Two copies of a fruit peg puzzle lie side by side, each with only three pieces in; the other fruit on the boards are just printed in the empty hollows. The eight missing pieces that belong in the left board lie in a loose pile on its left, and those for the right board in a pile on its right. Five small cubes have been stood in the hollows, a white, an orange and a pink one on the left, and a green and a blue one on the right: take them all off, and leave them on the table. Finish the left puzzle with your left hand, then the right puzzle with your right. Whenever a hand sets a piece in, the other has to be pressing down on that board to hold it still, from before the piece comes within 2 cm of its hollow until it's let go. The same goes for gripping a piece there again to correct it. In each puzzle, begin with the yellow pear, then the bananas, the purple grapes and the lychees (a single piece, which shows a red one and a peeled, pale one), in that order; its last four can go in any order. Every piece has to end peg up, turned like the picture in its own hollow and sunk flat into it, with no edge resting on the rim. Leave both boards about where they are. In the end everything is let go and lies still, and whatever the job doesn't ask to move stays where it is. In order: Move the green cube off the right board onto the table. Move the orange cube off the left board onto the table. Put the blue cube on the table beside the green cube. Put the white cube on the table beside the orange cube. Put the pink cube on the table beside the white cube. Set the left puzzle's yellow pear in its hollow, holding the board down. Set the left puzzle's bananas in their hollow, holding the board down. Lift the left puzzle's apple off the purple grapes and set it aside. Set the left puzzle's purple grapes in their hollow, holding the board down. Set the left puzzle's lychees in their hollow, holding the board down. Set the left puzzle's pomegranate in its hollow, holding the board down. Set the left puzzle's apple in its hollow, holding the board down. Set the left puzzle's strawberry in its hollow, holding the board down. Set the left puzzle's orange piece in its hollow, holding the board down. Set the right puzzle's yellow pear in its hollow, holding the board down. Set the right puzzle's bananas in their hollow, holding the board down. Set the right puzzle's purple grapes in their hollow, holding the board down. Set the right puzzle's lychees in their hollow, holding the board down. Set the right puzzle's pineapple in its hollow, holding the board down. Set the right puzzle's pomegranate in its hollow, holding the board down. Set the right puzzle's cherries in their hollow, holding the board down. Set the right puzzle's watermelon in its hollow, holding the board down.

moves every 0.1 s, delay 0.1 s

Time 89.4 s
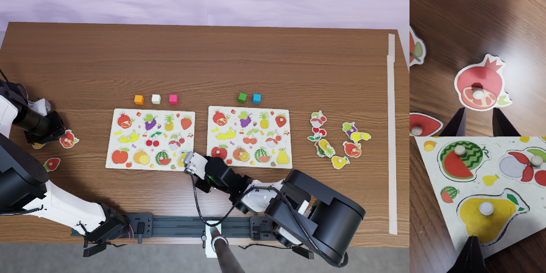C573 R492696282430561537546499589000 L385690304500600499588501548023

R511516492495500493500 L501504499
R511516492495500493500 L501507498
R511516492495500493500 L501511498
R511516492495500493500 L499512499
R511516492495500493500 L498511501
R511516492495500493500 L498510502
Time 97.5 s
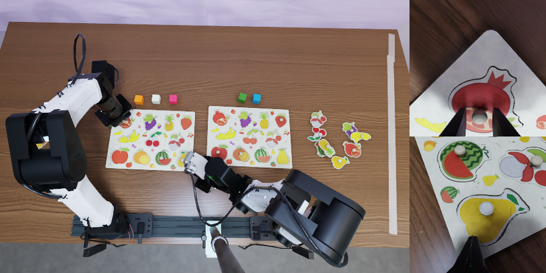C573 R492696282430561537546499589000 L433696321500600499573501569023

R511516492495500493500
R511516492495500493500
R511516492495500493500 L500493500
R511516492495500493500 L500488501
R511516492495500493500 L497473501501499500500
R511516492495500493500 L495458501
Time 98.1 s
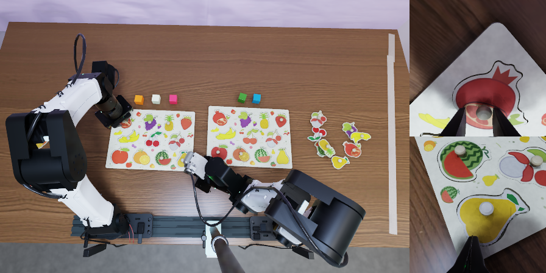C573 R492696282430561537546499589000 L433696320500600496573503569023

R511516492495500493500 L481458492503496500500
R511516492495500493500 L468463482503493501500
R511516492495500493500 L448475467502488501500
R511516492495500493500 L435487455500485501500
R511516492495500493500 L429494448499483502500
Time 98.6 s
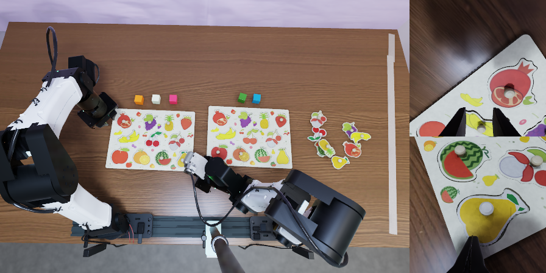C573 R492696282430561537546499589000 L423686315500600498566501575023

R511516492495500493500 L428494450500482503500
R511516492495500493500 L428492452501482504500
R511516492495500493500 L427492453501482505500
R511516492495500493500 L426492452501482505500
R511516492495500493500 L426493451501483505500
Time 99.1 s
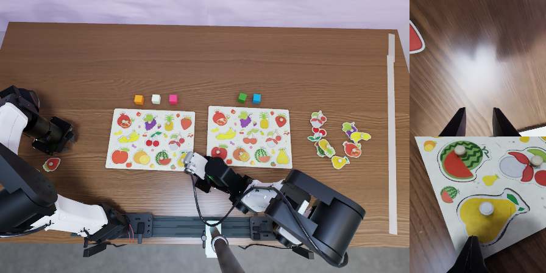C573 R492696282430561537546499589000 L393686294501600495542504591023

R511516492495500493500 L427492454501485506500
R511516492495500493500 L427493457500487506500
R511516492495500493500 L440500466500491505500
R511516492495500493500 L453504472499494504500
R511516492495500493500 L471508484499498503500
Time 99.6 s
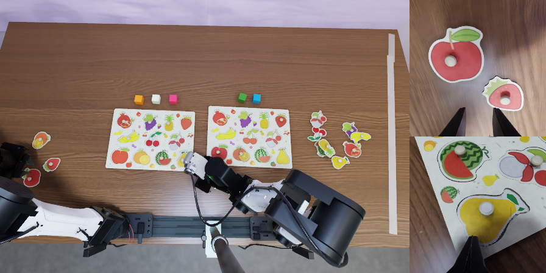C573 R492696282430561537546499589000 L367685276499600496520505598023

R511516492495500493500 L480510493500500503500
R511516492495500493500 L486507498501500504500
R511516492495500493500 L487504499501500505500
R511516492495500493500 L489502498501499504500
R511516492495500493500 L491501497501498503500
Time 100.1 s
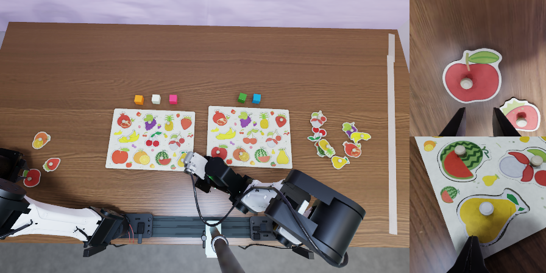C573 R492696282430561537546499589000 L363689274499600495520505598023

R511516492495500493500 L493501496500498503500
R511516492495500493500 L494501496500498503500
R511516492495500493500 L494501496
R511516492495500493500 L495501496
R511516492495500493500 L496500497
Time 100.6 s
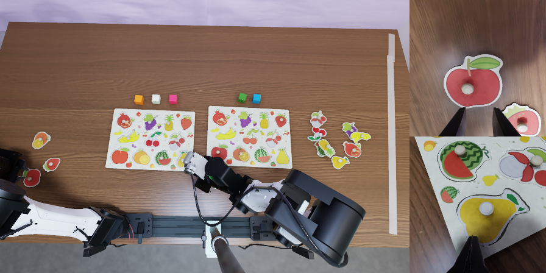C573 R492696282430561537546499589000 L362689273497600495519505598023

R511516492495500493500 L498499499
R511516492495500493500
R511516492495500493500
R511516492495500493500
R511516492495500493500 L501503499501500499500
R511516492495500493500 L501507497502500498500
R511516492495500493500 L500510494503500497500
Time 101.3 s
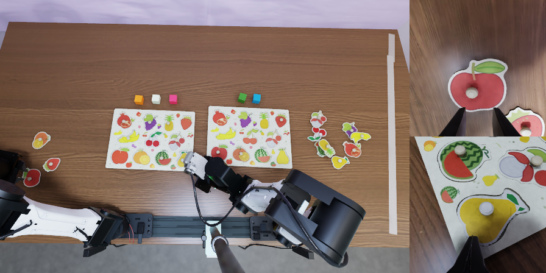C573 R492696282430561537546499589000 L361690272496600495518506598023

R511516492495500493500 L499513493505500496500
R511516492495500493500 L499514497505501496500
R511516492495500493500 L501515501504502497500
R511516492495500493500 L501514505503503498500
R511516492495500493500 L501513506503503498500
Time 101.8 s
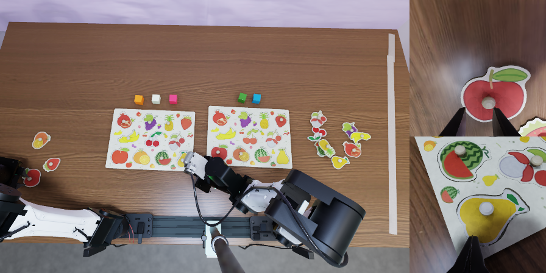C573 R492696282430561537546499589000 L361694268498600496517504599023

R511516492495500493500 L500511506503502498500
R511516492495500493500 L500510506503502498500
R511516492495500493500 L501507505503501498500
R511516492495500493500 L502505505502501498500
R511516492495500493500 L502504504502501498500
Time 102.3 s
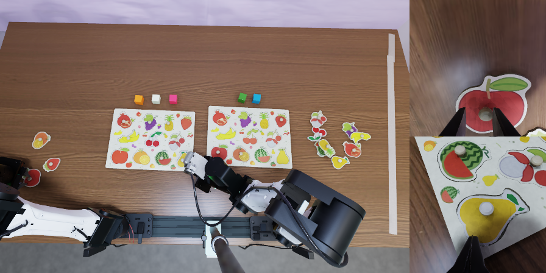C573 R492696282430561537546499589000 L360696269498600497517503598023

R511516492495500493500 L502504504502501498500
R511516492495500493500 L503504504502501498500
R511516492495500493500 L502503503
R511516492495500493500 L502502502
R511516492495500493500 L501501502
R511516492495500493500
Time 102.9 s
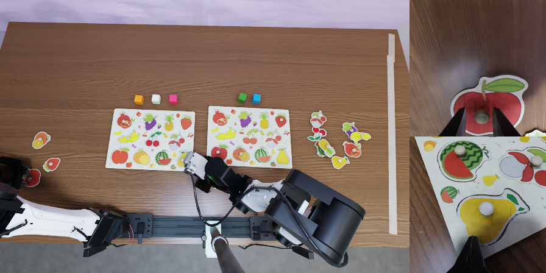C573 R492696282430561537546499589000 L360697270499600499518501598023

R511516492495500493500
R511516492495500493500
R511516492495500493500 L500500500500500500483
R511516492495500493500 L500500500500500500483
R511516492495500493500 L500500500500500500492
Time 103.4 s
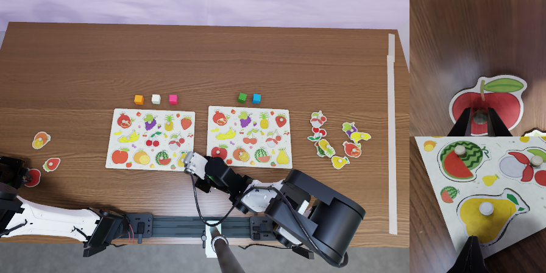C573 R492696282430561537546499589000 L360697270500600499518501598013

R511516492495500493500
R511516492495500493500
R511516492495500493500
R510516492495500493500 L500493500500500500504
R511516492495500493500 L500486500
R511516492495500493500 L501470500
R511516492495500493500 L501453500
R511516492495500493500 L511454505501507502500
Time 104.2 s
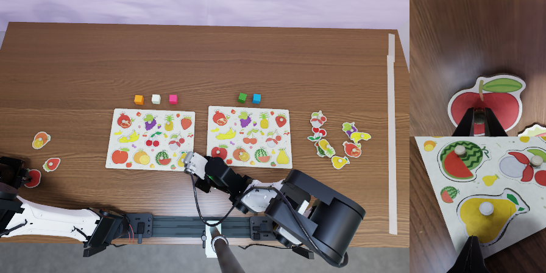C573 R492696282430561537546499589000 L361695270502600498518501598011

R511516492495500493500 L524460509501512502500
R511516492495500493500 L553475515501525501500
R511516492495500493500 L576487521500536499500
R511516492495500493500 L590492524500547500500
R511516492495500493500 L587491527503552502500
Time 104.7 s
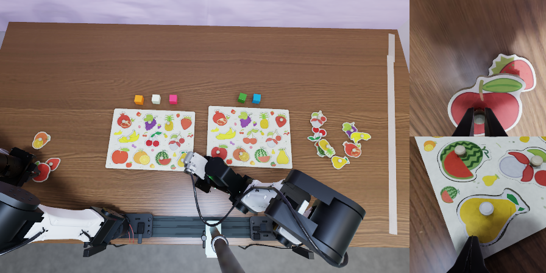C573 R492696282430561537546499589000 L378686275502600498543501590011

R511516492495500493500 L584490529504557503500
R511516492495500493500 L583492530505561504500
R511516492495500493500 L582494529505563503500
R511516492495500493500 L580497527504564503500
R511516492495500493500 L563505522504552503500
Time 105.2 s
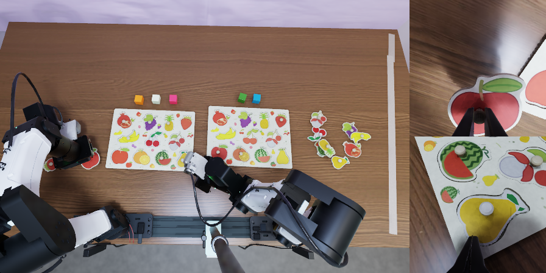C573 R492696282430561537546499589000 L415685286500600499595500530011

R511516492495500493500 L548513518504541502500
R511516492495500493500 L524520511504523502500
R511516492495500493500 L510524508503512501500
R511516492495500493500 L502519507503505501500
R511516492495500493500 L500512508504503501500
